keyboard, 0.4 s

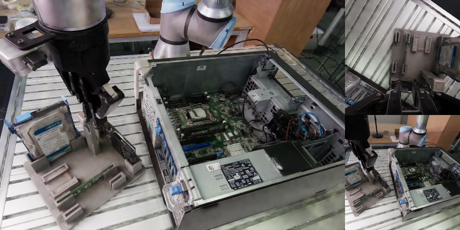R -103 290 267, 1 100 1, -78 0 62, 20. Camera 512, 8 71 70, 99 -11 0

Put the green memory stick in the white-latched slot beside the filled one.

> a9 f76 s8 e1
